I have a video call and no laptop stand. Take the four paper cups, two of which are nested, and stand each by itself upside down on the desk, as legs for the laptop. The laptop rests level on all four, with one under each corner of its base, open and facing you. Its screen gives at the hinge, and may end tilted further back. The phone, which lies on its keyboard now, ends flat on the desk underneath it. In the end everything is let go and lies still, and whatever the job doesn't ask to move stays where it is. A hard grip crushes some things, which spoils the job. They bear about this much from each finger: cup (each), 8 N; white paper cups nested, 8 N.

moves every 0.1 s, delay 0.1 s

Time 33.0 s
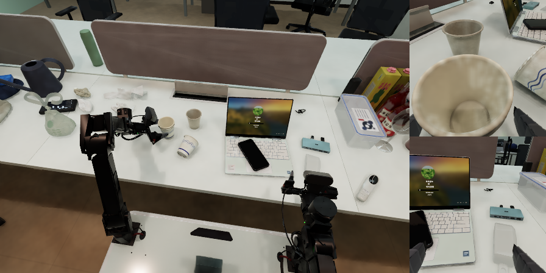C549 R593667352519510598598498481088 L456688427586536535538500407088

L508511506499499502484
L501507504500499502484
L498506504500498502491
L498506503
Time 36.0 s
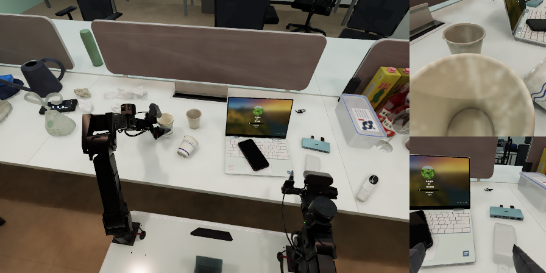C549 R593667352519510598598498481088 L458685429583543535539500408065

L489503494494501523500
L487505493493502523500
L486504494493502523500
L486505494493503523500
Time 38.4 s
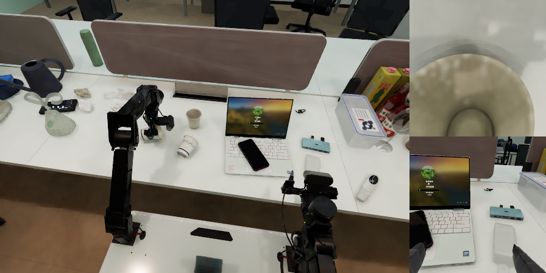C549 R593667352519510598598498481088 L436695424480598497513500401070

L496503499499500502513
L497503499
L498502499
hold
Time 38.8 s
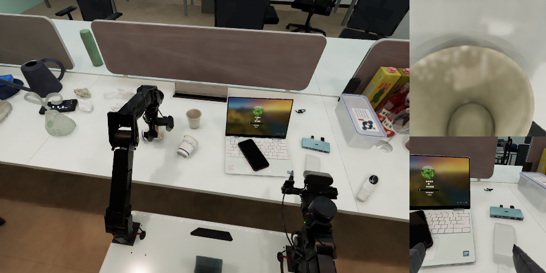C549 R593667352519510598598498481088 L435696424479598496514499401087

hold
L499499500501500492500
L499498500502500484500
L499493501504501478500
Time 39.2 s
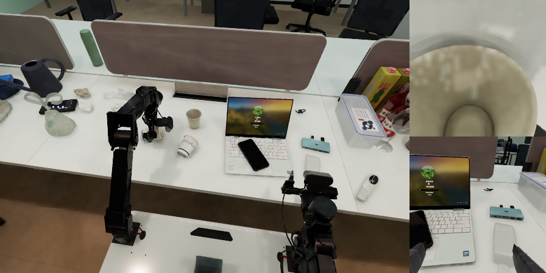C549 R593667352519510598598498481088 L435697423483598495514498401087

L501490502505501477500
L504493502505502476500
L505494502505502476500
L505494502505502476500
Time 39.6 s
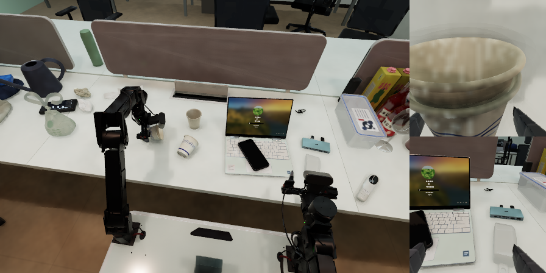C549 R593667352519510598598498481088 L433696423511599499515497401087

L505494502506502476500
L506495502506502476500
L506495503506502476500
L506496503505502475500
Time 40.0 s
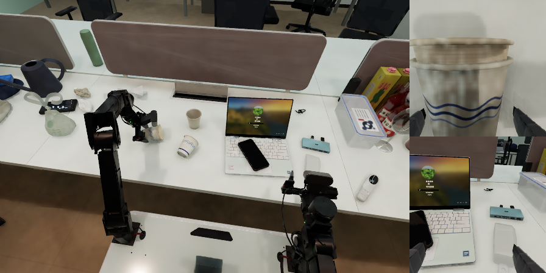C549 R593667352519510598598498481088 L433696423538592504514498401087

L506498502505501475500
L506499500504501475500
L506497501505501475500
L506497501505501475500
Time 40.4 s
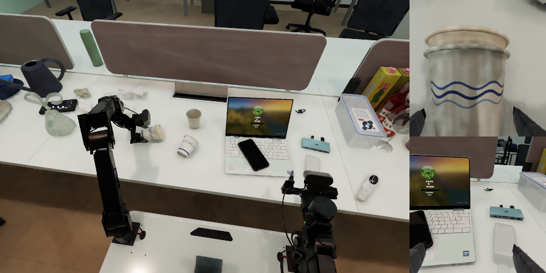C549 R593667352519510598598498481088 L433697423563577508514499401087

L505496500505501475500
L505494500503501483500
L505493501502501491500
L505492502502501496500
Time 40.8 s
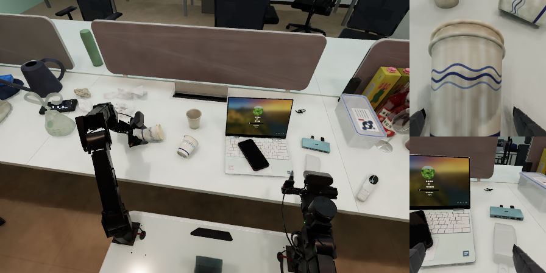C549 R593667352519510598598498481088 L433698423579561510514499401087

L505494501501500497500
L504495500501500497500
L504495500501500497500
L503495501
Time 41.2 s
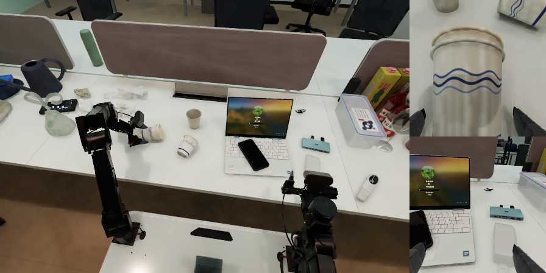C549 R593667352519510598598498481088 L433697423580560510513499401087

L502497500
L501498500
hold
hold
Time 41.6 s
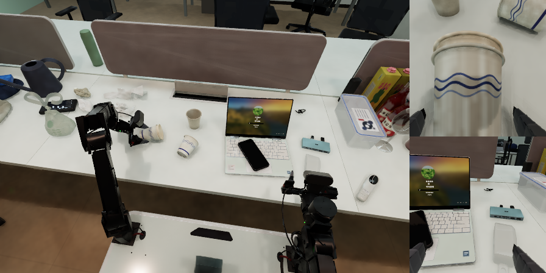C549 R593667352519510598598498481088 L434697423580558511513500401087

L502499501500500500482
L504499501500500500482
L503499501500500500481
L501499501500500500489
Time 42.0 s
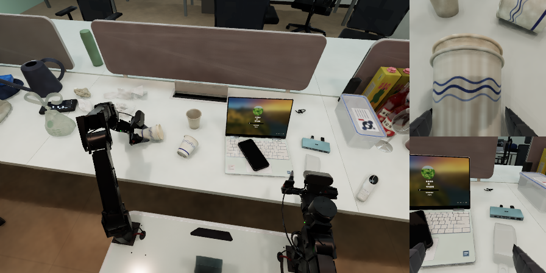C549 R593667352519510598598498481088 L435697423581558510513499401068

L500499501500500500495
hold
hold
hold
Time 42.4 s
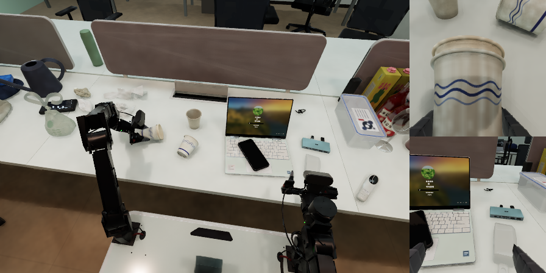C549 R593667352519510598598498481088 L435696423581558510512500401062

L500487501
L500475500
L500480499
L500491499
hold
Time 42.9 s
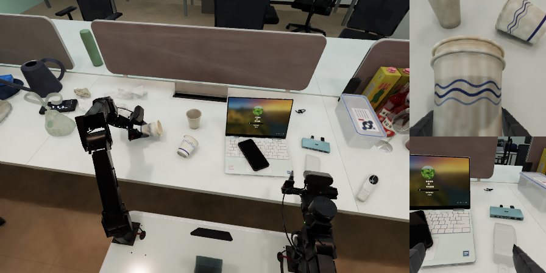C549 R593667352519510598598498481088 L435690424581558510512500401062

hold
hold
L498497499501501508500
L495494498503503516500
L493491497504504522500
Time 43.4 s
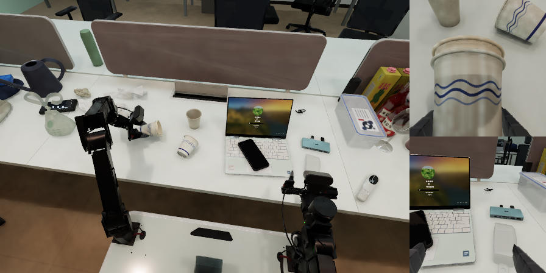C549 R593667352519510598598498481088 L435689423578562510512501401062

L493492497504504523500
L492494497503504523500
L491495498503504523500
L490495498504504523500
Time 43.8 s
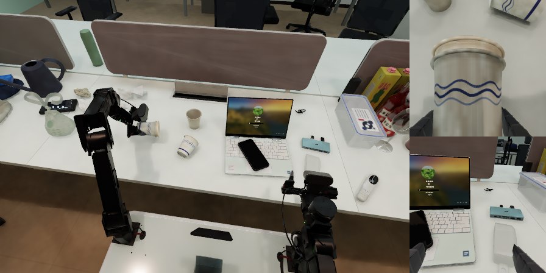C549 R593667352519510598598498481088 L433685422559580509504508400062

L489494499504504524500
L489495499504503524500
L489496500504503524500
L489496501504503523500
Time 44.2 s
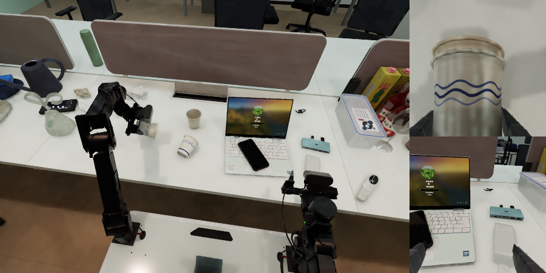C549 R593667352519510598598498481088 L431683421536593509495512401062

L488496501504503523500
L488497501504503524500
L488496501504504524500
L488496502504504524500
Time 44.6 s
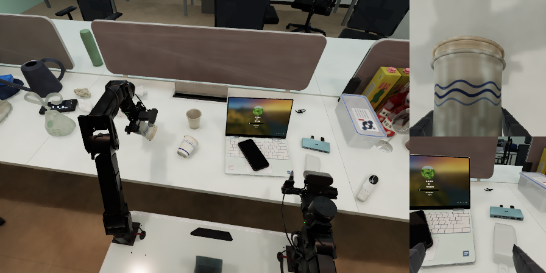C549 R593667352519510598598498481088 L429681420510599511486513402062

L488496503504503524500
L487497504504503524500
L488497504505503524500
L488498504505503524500
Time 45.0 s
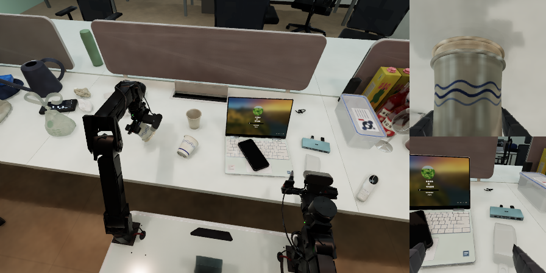C549 R593667352519510598598498481088 L427681420484598514477510403062

L488498505505504524500
L487499505504504525500
L488499505504503525500
L489499505505503525500
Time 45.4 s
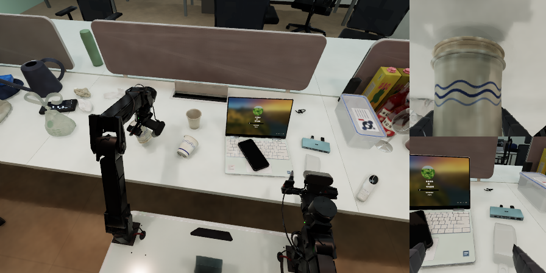C549 R593667352519510598598498481088 L424682420459589519468505405062

L489500506505503525500
L490503506504503521500
L491506506504502517500
L493512504502501511500
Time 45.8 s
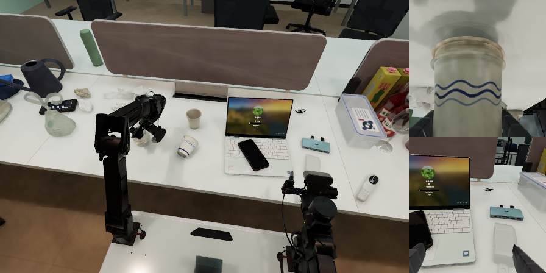C549 R593667352519510598598498481088 L423684420440577524462500407062

L494514504502500507500
L495508504502499504500
L496501504502499504500
L496499502502500503513
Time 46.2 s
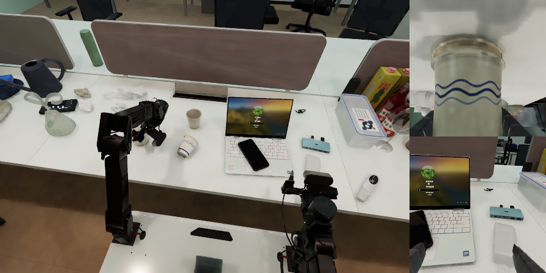C549 R593667352519510598598498481088 L422688421437573525462499408062

L496499502501500503513
L497499502501499503508
L497497503502499503500
L496498501501500503500
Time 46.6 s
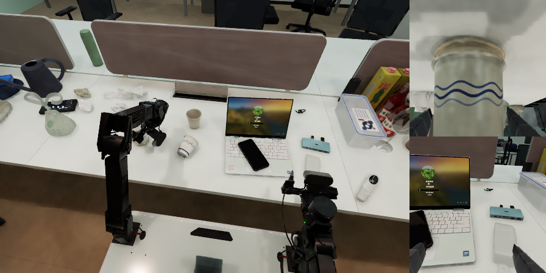C549 R593667352519510598598498481088 L422689421436573525462499408074

L498499501
L499491500
L499483500
L499478500
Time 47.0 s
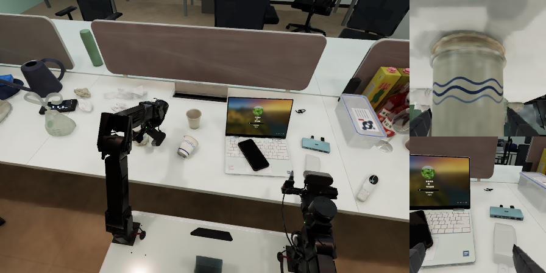C549 R593667352519510598598498481088 L421687421435572526462499408074

L499476500
L499484499
L499493498
L499497498
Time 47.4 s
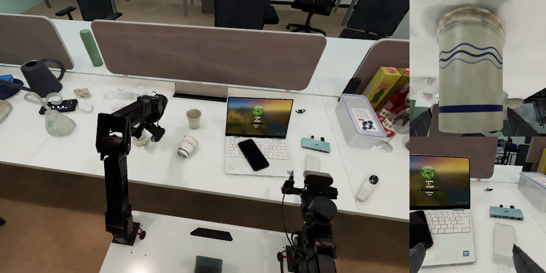C549 R593667352519510598598498481088 L421681422435571526462499408074

L499497499
L500498499
L500498499
L500498499
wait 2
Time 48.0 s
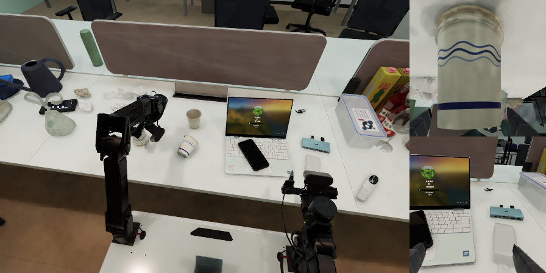C549 R593667352519510598598498481088 L421680421435571526462499408074

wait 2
L503499498
L506499496
L505499497500499500485
L503500499500499500485
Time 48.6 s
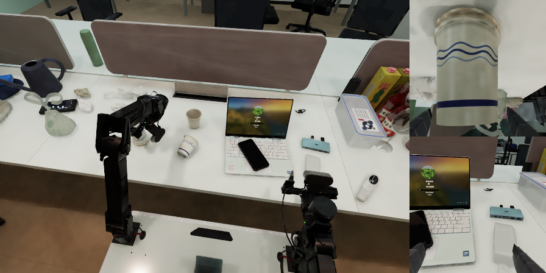C549 R593667352519510598598498481088 L422680420435571526461498408071

L501500501501499500492
hold
hold
hold
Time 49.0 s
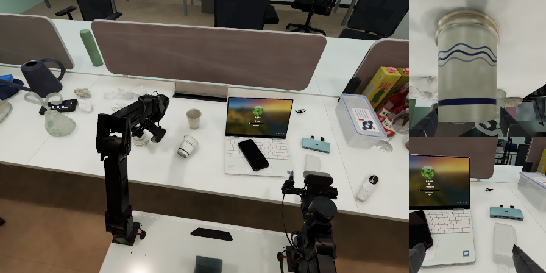C549 R593667352519510598598498481088 L423680420435571526462498408061

L500501501500500500491
L500501501500500500491
L500501501500500500495
hold
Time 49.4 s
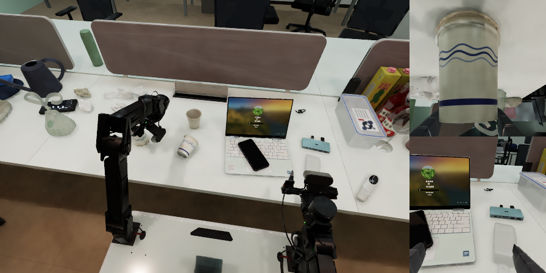C549 R593667352519510598598498481088 L423680420435571526462498407054

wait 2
L501485500
L500470500
L500461497
L499459495
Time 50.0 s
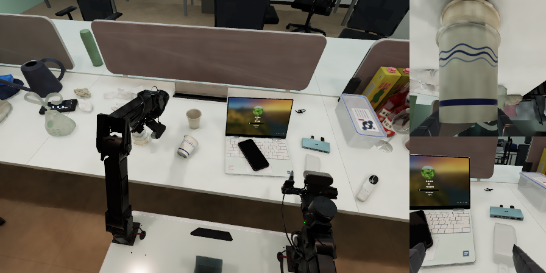C549 R593667352519510598598498481088 L423673422434571526462499407054

L499458495
L499459494
L499477494
L499494495
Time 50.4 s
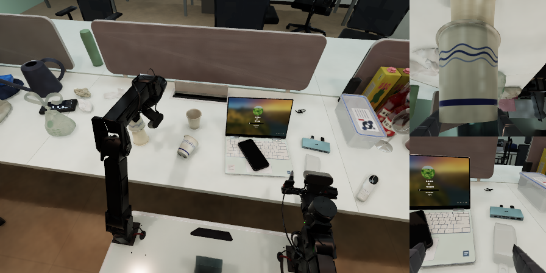C549 R593667352519510598598498481088 L423657422435571527462501407054

L500502497
hold
hold
hold
hold
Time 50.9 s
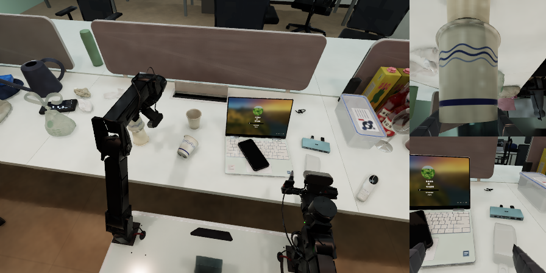C549 R593667352519510598598498481088 L423657421434571526462499407054

hold
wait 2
L500497485501498499500
L500494470501496499500
L501491464502495500500
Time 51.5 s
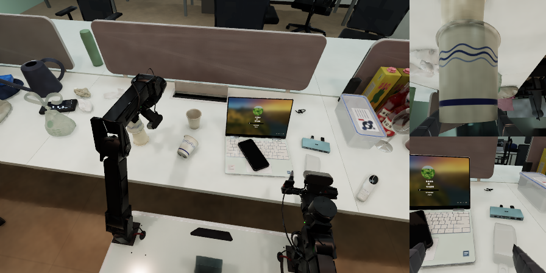C549 R593667352519510598598498481088 L422657417434571524464498407054

L500498464503494500500
L498506463502492501500
L497507465502492501500
L497514470502493501500
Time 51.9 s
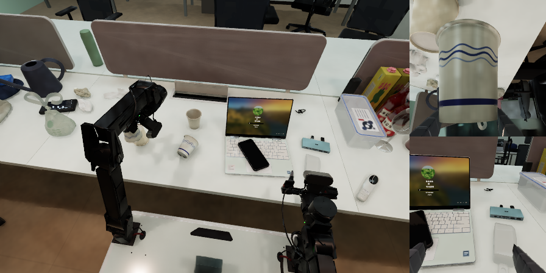C549 R593667352519510598598498481088 L423657403433571520471500404054

L497521473501493501500
L498526476501493501500
L499525476501494501500
L500524475501494500500
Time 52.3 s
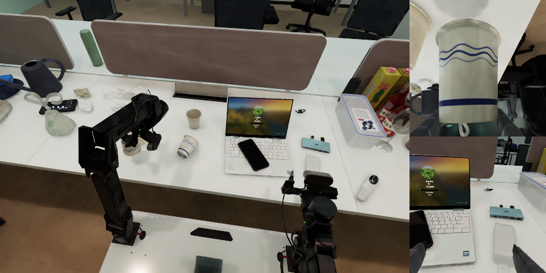C549 R593667352519510598598498481088 L422666392431571514479499402054

L500517481501495500500
L501516483501496500500
L501518481501496500500
L501519484500497499500
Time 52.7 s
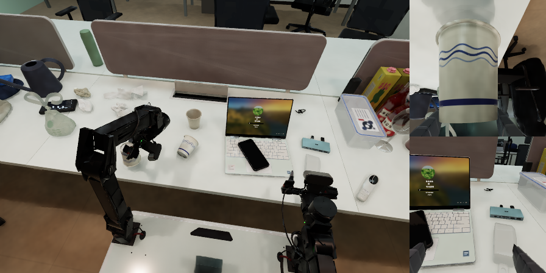C549 R593667352519510598598498481088 L422673384429570510485498401054

L501518490
L501517496
L501518498
L501512500
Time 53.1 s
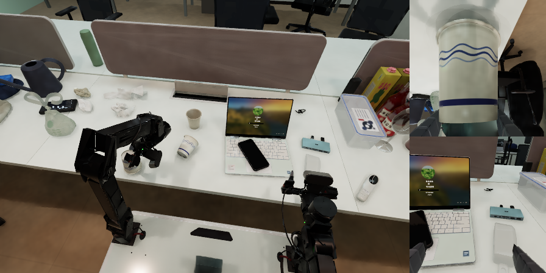C549 R593667352519510598598498481088 L422680380430570508487499401054

L500506500
L500502499500499500534
L500501499499499500534
L500501498499500500521
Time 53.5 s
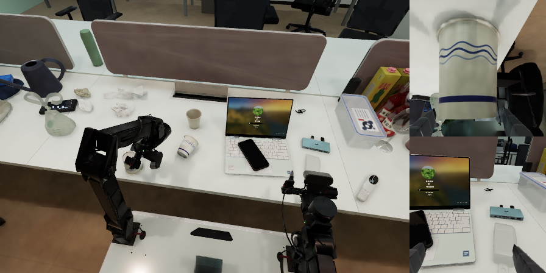C549 R593667352519510598598498481088 L422682380430571509487500401074

L500501498
L499501498
hold
hold
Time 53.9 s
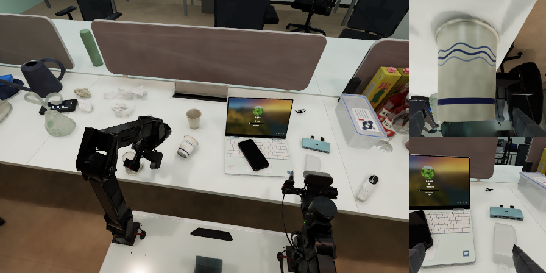C549 R593667352519510598598498481088 L422682380430571508488499401086

L509491499
L518482498
L522478496
L521479494
L512487495
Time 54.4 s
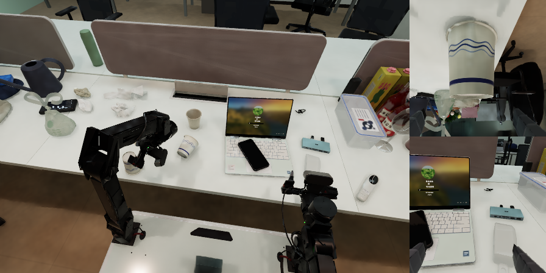C549 R593667352519510598598498481088 L429675380430571510486500401086

L503495497
hold
hold
hold
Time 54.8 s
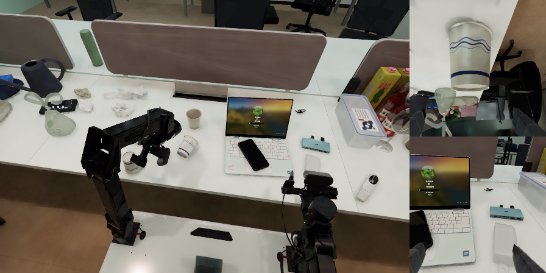C549 R593667352519510598598498481088 L431673379430571509487499401086

R490505510495494500500 L499498503505495496500
R479510519490488499500 L498496507510491491500
R473507524490485499500 L498495510514490487500
R473504526492485498500 L499494511515490487500
R483500517497490499500 L501497508510494491500
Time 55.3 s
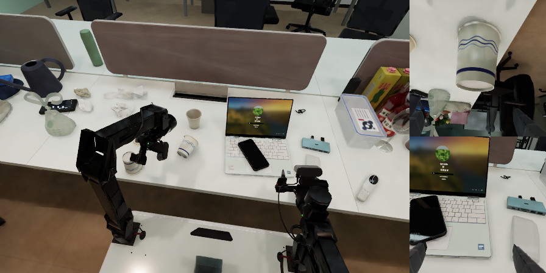C549 R586673358506526596600497495088 L430672381437577510498511401086

R483501518497490499500 L501497507509494491500
R479505523494488499500 L500496508511493490500
R481504520495490499500 L500495508510493491500
R481504520496490499500 L501496509510494491500
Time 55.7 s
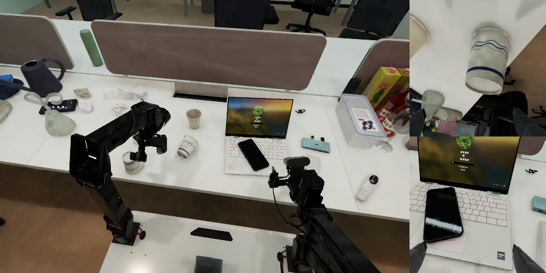C549 R578677365492535593599497509088 L430670383445582514508522403086

R479508524495489499500 L500496509511493490500
R480508522495489499500 L500495509511493491500
R482506519497490499500 L501496508510493492500
R484506517497492499500 L501496508509494492500
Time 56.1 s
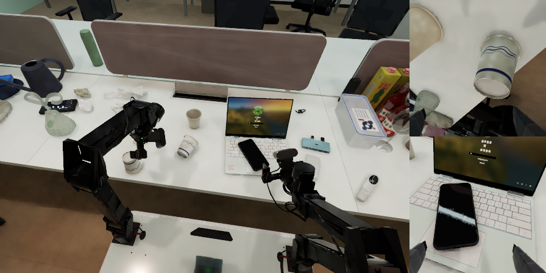C549 R571681373481544588597498523088 L429669385452586519519531407086

R486506514497493500500 L500496508509495492500
R490504512498494500500 L500497507508495493500
R491503509499495500500 L501497507507496494500
R492502508500496499500 L501497507507496494500
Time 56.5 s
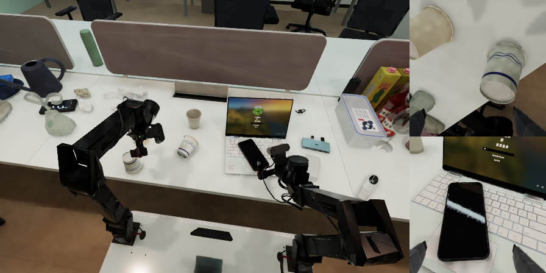C549 R567684378474548584595499530088 L429668387458588523528537412086

R494501507500497499500 L501497507507496495500
R495501506500497500500 L501497506506497495500
R494501506499497500500 L501497506506497495500
R494501506499497500500 L500497506506497495500
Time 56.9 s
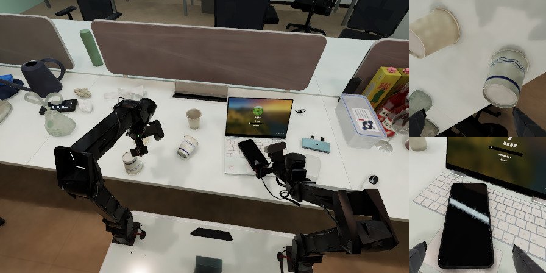C549 R565685380471549582594499534088 L429667388462589526534540415086

R495501504 L501497506505497496500
R497501501 L501498505504498498500
L501498504503499499500
L501498504503500499500
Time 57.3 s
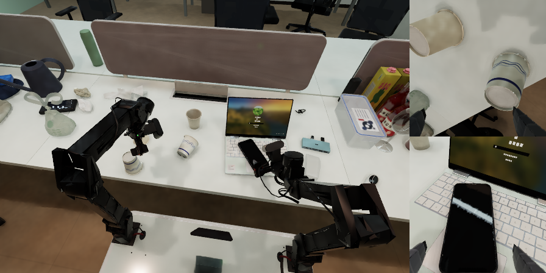C549 R564686382470550581594499535088 L429667389464589528538541417086

L501498504
L501498504
L501499502
hold
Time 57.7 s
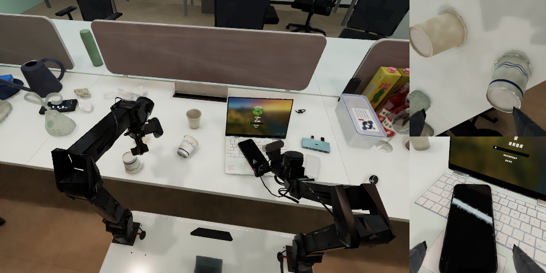C549 R564686382470550581594499535088 L429667390464589529538543418086

hold
hold
hold
R497508507 L499497504505496495500
R494516513500499500500 L498494508510492490500
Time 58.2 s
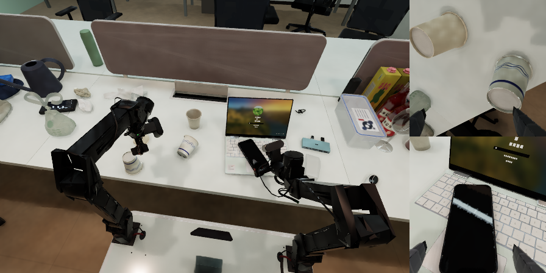C549 R563686382469550581593499536088 L429666390465589530539543419086

R494518515 L498492511514490487500
R495515515 L499492512514490486500
R497513510 L499492512514490486500
R500512506 L498492513514489486500
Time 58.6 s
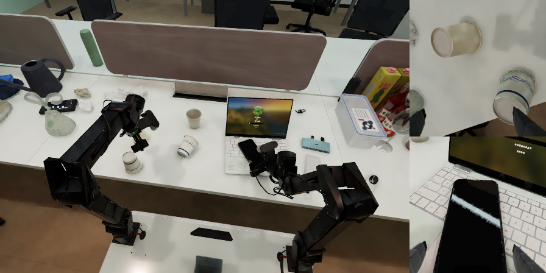C549 R561694387468551580593499538088 L428664393474588541556548432086

R501511503 L498491513514489486500
R502512501 L498491513514489486500
R502507500 L498490513514490486500
R502502500 L498490513515490486500
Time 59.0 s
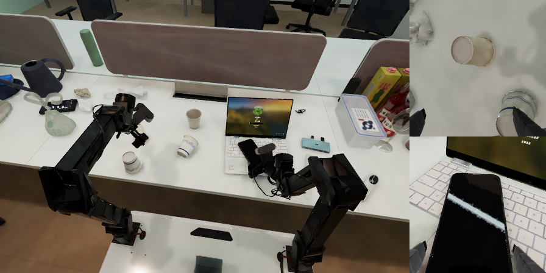C549 R560698388468550580593499538088 L426661397482583552572547449086

R501500500500501500484 L498489513515490486500
R501501500500501500484 L498489513515490485500
R501491499500500500492 L497488514515490485500
R501481499500500501493 L497488514515490485500
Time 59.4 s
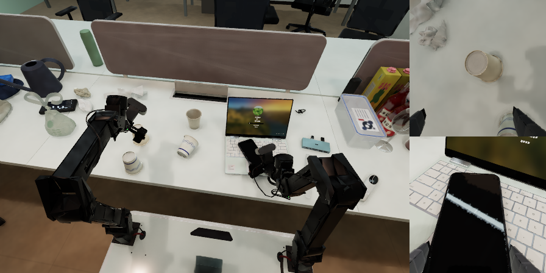C549 R561698387468550580593499537081 L425658401488576564585541468086

R500473501500500501493 L497487514515490485500
R499469504 L497488513514490486500
R499476504503500501490 L498490509510493491500
R499487503 L497490509511493490500
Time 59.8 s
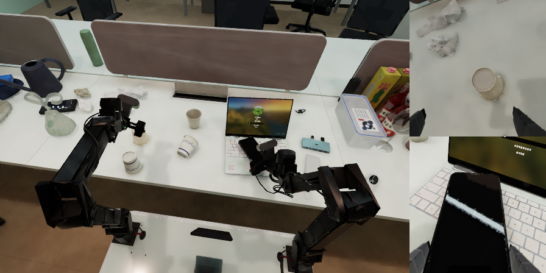C549 R561692387468552579593499537081 L423655405491566575594530485086

R499492503 L496488511513492488500
R499490505504500501490 L497490509510494491500
R499489506504500501490 L498490509509495491500
R499490505504499500490 L497491508509494491500
